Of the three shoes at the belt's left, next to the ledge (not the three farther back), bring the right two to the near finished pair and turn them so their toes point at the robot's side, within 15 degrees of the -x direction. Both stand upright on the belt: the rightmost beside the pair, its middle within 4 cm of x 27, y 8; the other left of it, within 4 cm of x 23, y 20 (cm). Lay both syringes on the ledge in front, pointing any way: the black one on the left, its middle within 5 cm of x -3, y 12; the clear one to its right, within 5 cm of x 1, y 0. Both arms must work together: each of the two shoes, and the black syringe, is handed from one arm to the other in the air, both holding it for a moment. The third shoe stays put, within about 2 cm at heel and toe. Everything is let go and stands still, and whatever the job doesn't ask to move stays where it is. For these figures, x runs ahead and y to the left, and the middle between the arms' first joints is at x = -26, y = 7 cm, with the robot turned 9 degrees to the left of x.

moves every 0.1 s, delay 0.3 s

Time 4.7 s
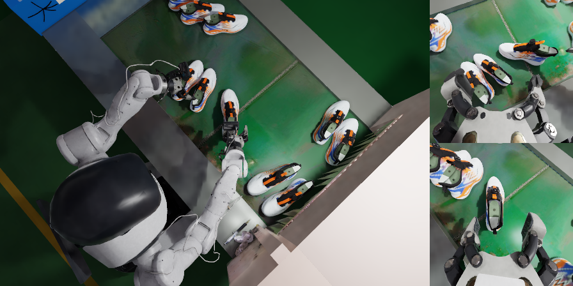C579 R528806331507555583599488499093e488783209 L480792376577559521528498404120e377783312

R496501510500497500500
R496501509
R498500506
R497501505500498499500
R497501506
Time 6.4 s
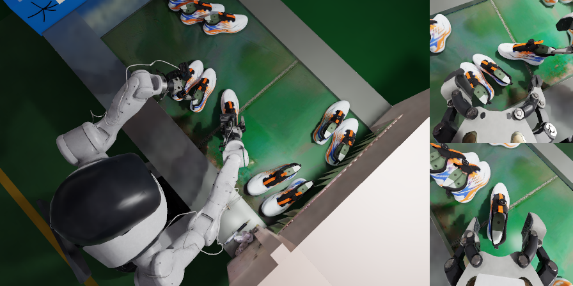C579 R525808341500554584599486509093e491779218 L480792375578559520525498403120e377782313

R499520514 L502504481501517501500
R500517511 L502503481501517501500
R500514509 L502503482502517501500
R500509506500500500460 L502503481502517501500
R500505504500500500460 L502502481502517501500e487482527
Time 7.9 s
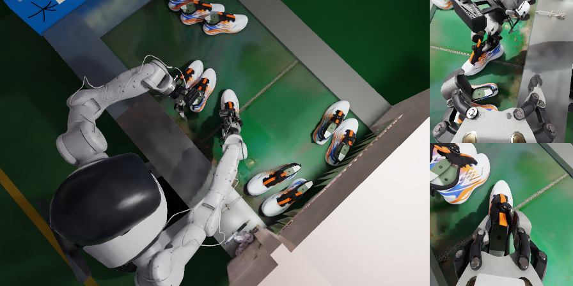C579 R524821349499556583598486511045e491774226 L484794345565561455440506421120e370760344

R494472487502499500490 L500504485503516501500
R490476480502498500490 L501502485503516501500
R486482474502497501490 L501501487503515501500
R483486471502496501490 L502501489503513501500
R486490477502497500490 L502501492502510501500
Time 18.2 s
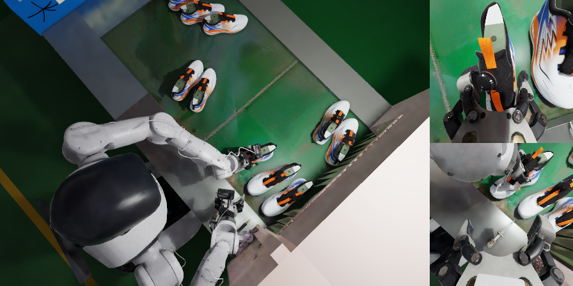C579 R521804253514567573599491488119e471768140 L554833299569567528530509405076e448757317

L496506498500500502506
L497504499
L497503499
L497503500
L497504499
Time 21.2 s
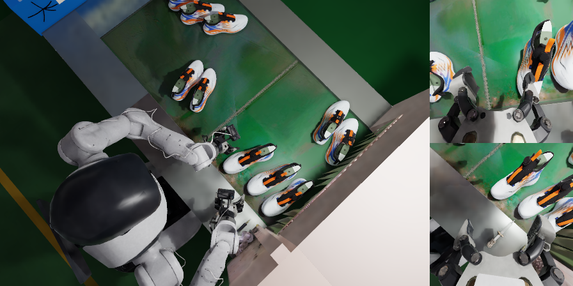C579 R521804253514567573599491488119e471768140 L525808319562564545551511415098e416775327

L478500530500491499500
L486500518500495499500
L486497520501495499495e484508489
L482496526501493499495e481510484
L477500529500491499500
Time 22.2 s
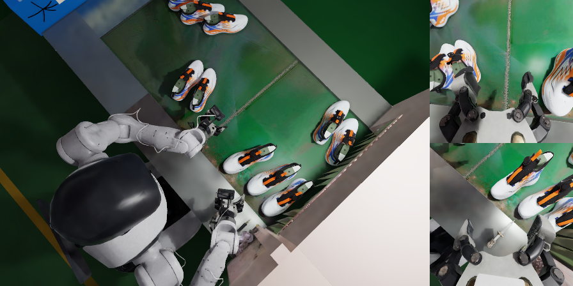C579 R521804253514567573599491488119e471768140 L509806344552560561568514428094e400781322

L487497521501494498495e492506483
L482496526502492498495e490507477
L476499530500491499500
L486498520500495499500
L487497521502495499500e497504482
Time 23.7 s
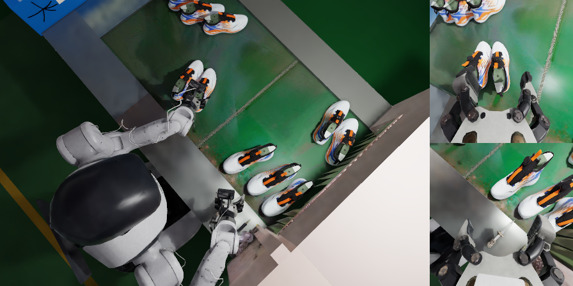C579 R521804253514567573599491488119e471768140 L486806375533555577587514453089e391786304

L497507503500498500500
L497505505
L498503504
L498503502
L499505501e503501491
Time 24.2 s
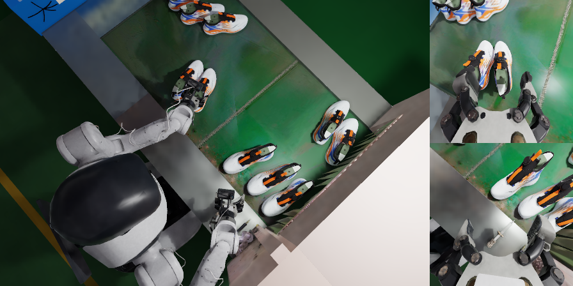C579 R521804253514567573599491488119e471768140 L485808378531555578588514455089e392786300

L499503501e504501491
L499501501
L499499502
L499499502
hold
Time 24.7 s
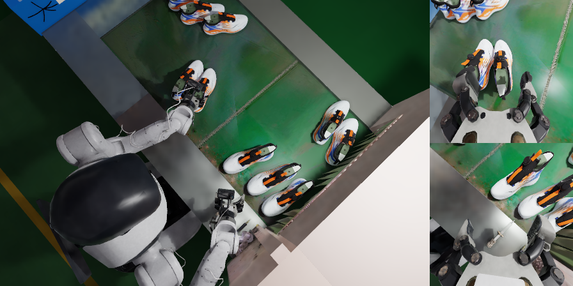C579 R521804253514567573599491488119e471768140 L484810378531555578588514455089e392787298

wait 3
L501503502
L501507504
L503515509
L504520513
L504523514
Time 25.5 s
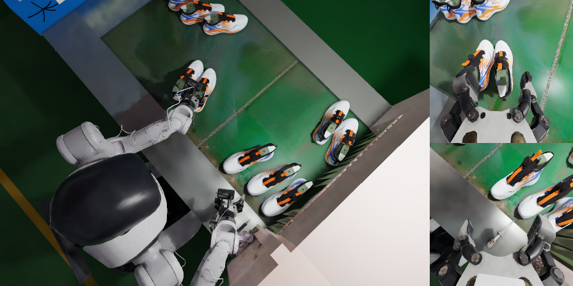C579 R521804253514567573599491488119e471768140 L484811379531555578588514455089e393787298

L504523514
L503518511
L502515509
L502509506501501500460
L502506504500501500460
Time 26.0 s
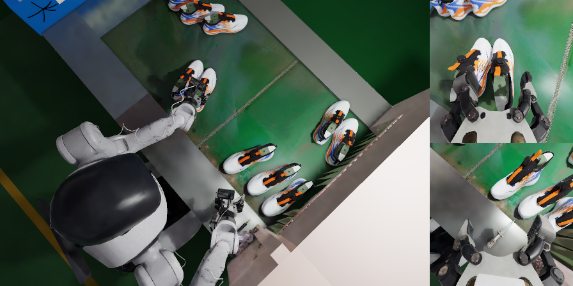C579 R521804253514567573599491488119e471768140 L486821385531555578588514455089e395787300

L501503502500500500460e504500497
L500500502500500500460e504500496
L501500500500500500460
L501500499500500500460
R498500502 L501498499500500500460
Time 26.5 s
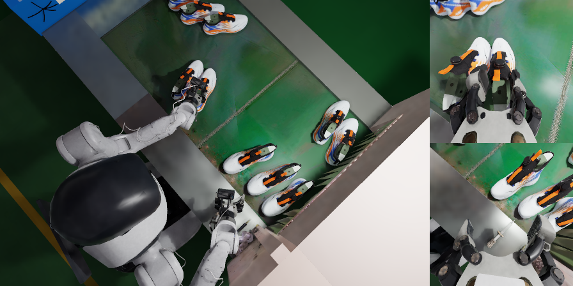C579 R521804253514567573599491488119e471768140 L487824387531554578588514455044e397786301

R497500503500499500500 L502495499500500500460
R494499506500497500500 L505488498
R491498508500496500500 L507482498
R490498509500495500500 L510474498
R489497510500495500500 L512468498502501498490
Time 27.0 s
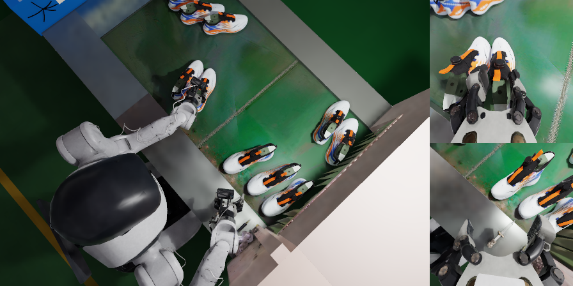C579 R520805254514567573599491489119e472768140 L487824386531555578588515455044e397786300

R490497510500495500500 L510471493502506498490
R489497511501495500500 L507476489502510498490
R489497510500495500500 L501485485501514499490
R489498510500495500500 L499490481501517499490
R489496511501495500500 L497492480502518499490
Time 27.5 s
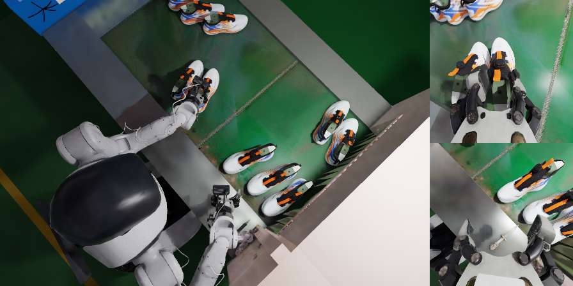C579 R515804258508568573600492497119e474770142 L490815383535556575585514450044e396786301

R489497510501495500500 L497492480502518499490
R490497510500495500500 L497492480502518499490
R490498511500495500500 L497491481502518499490
R490497511501495500500 L496492481502518499490
R489498510500495500500 L496492481502518498490
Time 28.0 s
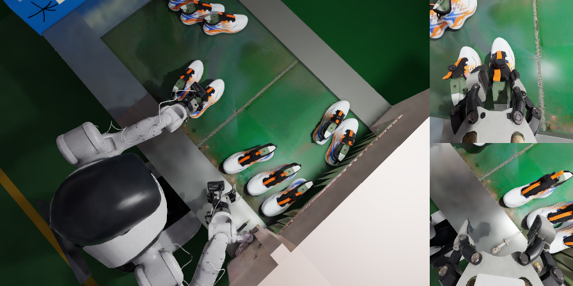C579 R510803263501568574599492506119e477771145 L490814371557556560565514425044e381785302

R489498510500496500500 L497492480501518498490
R489497511501496500500 L497492480501518499490
R490498510501495500500 L497492481502518499490
R490498510500495500500 L497492481502518499490
R490498510500495500500 L498492480501519499490
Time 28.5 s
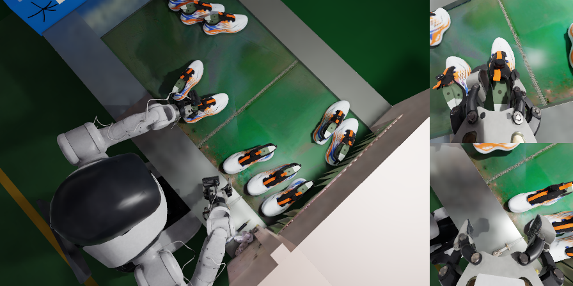C579 R505802268495568574599492514119e480773149 L488813359575556536535513407044e367780307

R489497511500495500500 L498492480501519498490
R490498510500495500500 L498492481501518498490
R489497511501495500500 L497494480501518499490
R490498510500496500500 L497495480501518499490
R489498510500495501500 L498495480501518499490
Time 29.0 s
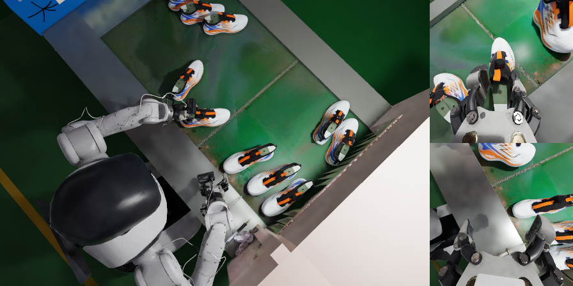C579 R500801272489568573597491523119e482776154 L486812347583555508501513401044e359774315

R489497510501495501500 L498495479501518499490
R490497510501495500500 L499494479500518499490
R490498510500495500500 L499494479500518499490
R490498511500495500500 L500494479500519498490
R489497511500495500500 L500494479500519498490
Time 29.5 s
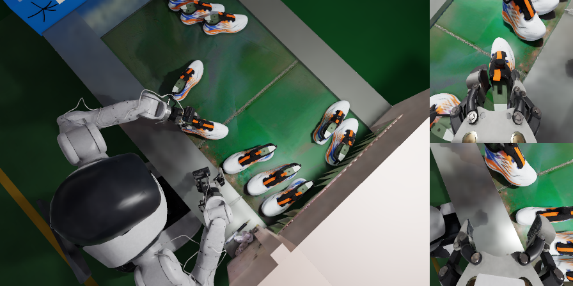C579 R495801277482567572595492531119e484778159 L483811334581556481468514406044e356769324

R489497510500495500500 L499494479500518499490e509483531
R489497510501495500500 L499494479500518499490e511481533
R490498510501495500500 L498495479501519499490
R490499510500496500500 L499495478500519499490
R490499511500496500500 L500493478499518499490e519492521
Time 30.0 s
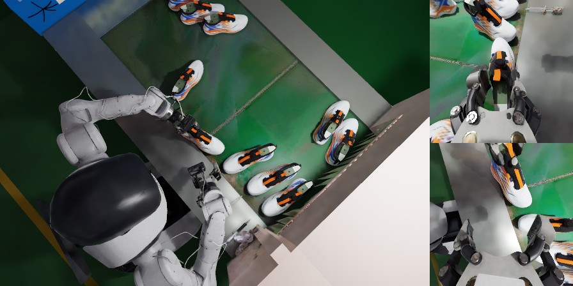C579 R489800282476568570592492539119e487780164 L481811322570555454438513423044e360764335

R490503511500496500500 L501493479500517498490e521484527
R492507510 L499495482501516499490
R494506507 L500496487500512499490
R495506506e502500503 L501495489499509499490e515486517
R496508506e503499502 L501495491500508499490e515485516
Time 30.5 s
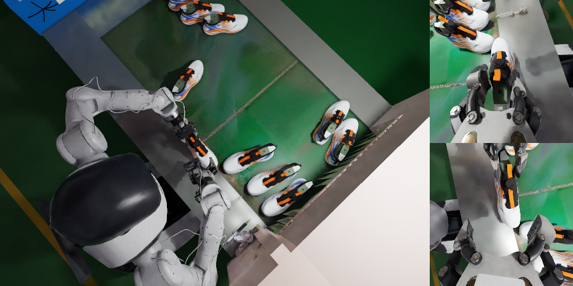C579 R485801286471568568589492546119e488782170 L478810311551555434416513447044e369758346

R498508504 L501495492500508499490
R498507503 L502495493500506499490
R498506504 L502496493499505499490
R497503503 L502495495499504499490
R497503503 L501496496500503499490e508490509
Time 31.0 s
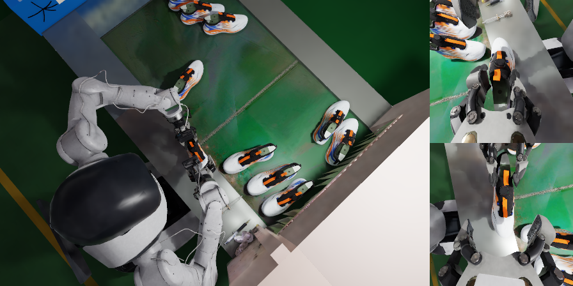C579 R484804289471568568588492546119e488782171 L477810306539556427409513461044e376753353

R497505503 L501495495499504499490e509490508
R497505503 L502495494499504499490
R498502501 L503496497
L502496498
L502496499
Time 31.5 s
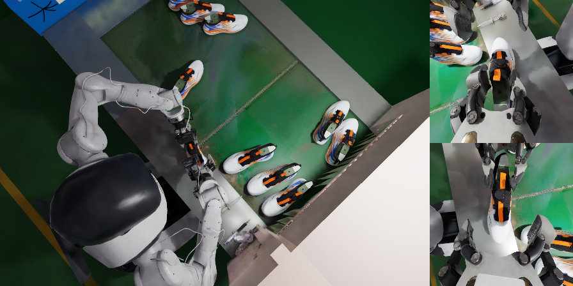C579 R483806290471568568588491546119e487783172 L476810303534556424406513468044e379750356

L502495499
L502495499
L502496499
L502496499
L502497499
L501498499
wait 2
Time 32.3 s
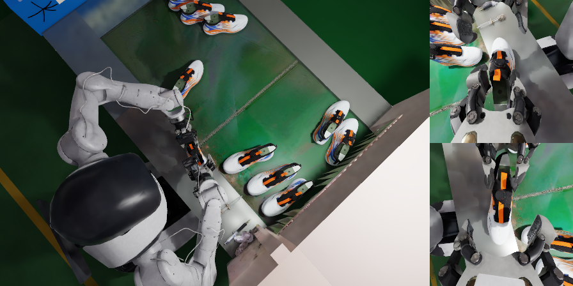C579 R483807290471568568588492546119e487783173 L476809303533555424406514469044e380750356

hold
R498503504500499500500
R497506507
R495513514
R492519520 Le505488508
R490521522500499500500 Le506485509
R490520521
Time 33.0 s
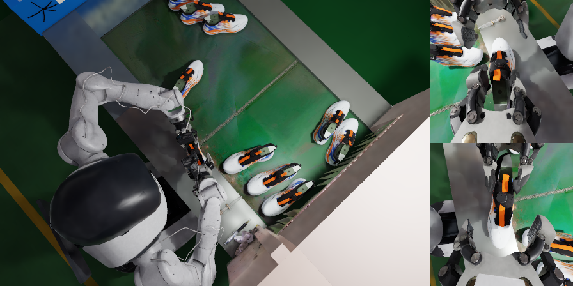C579 R482809293471568568588492547119e486784175 L477809303533555423406514469044e380749356

R493517517
R494513514
R497509510499500499500 Le506486508
R499506507e505499506 Le507484509
R501503503500500499460e506498502 L500500502
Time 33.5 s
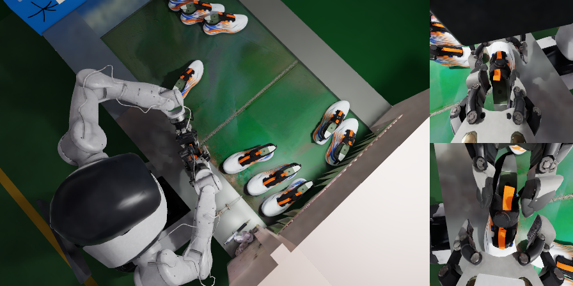C579 R477819303470567567588491548119e483787183 L477809303533555423406514469044e382746358

R502501500500500499460
R503501499500500500460
R503501499500500500460
R502501499500500500460
R501500500500500499460
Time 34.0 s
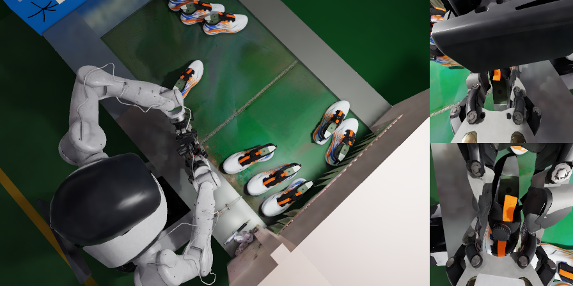C579 R476820305470568567587491548082e484787185 L477809303533555423406514469044e383743360

R501500500500500499460
R500500500500500500460
L499498503500500500535
L498497505500500500535
L496494509501500500530
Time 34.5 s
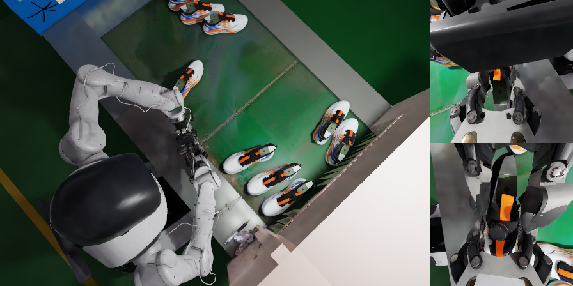C579 R476820305470568567587491548069e484787185 L477809303533555423406514469044e383743360

R501497502 L491493512501501501510
R501497502 L490488517e494479506
R502498502500501500490 L489486521501500502500e492476506
R507499504500506500490 L490488520500497504500
R512499506501510500490 L491491517498494505500
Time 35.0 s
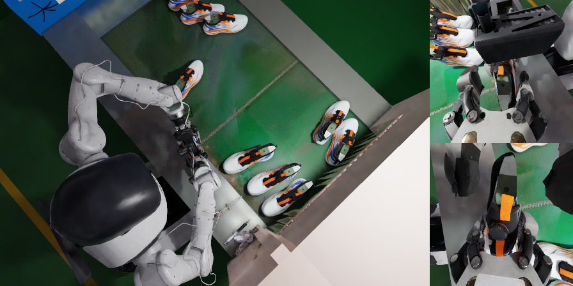C579 R476821304470568567587491548069e484787185 L476803306534553422406515469077e381739361

R517500507501513500490 L494497514496491507500
R520500509501516501490 L497501511494488509500
R522501510501518501490 L497504509493487510494
R522502510500519500490 L496505508493487510494e494490500
R522502509500518501490 L497505508493487510493e494489501
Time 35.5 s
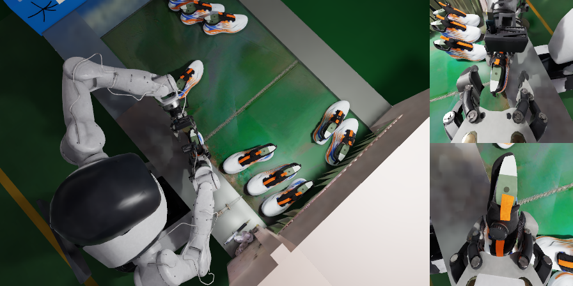C579 R483821307482568571594491533069e481788185 L474795315540550423410506457077e377731362

R522502509500518501490 L497504508494487510500
R523503509500518500490 L497504507494487510495
R521502510500518500490 L497504507493487510500
R522502510500518501490 L497504507492488510495
R522502510501518501490 L496504507492488510500
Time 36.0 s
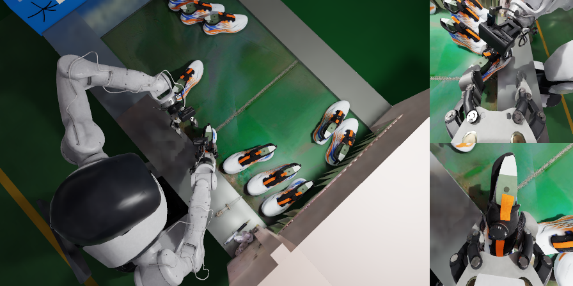C579 R496822311507568573600491499069e475790189 L476794319552546428425485436069e373727362

R523503509501518500490 L497504507493487510495
R522503510500518500490 L497504506493487510500
R522502510500518500490 L496503505492488510495
R523501511500518500490 L496503505492488510500
R524501510500518500490 L497504505493487510495
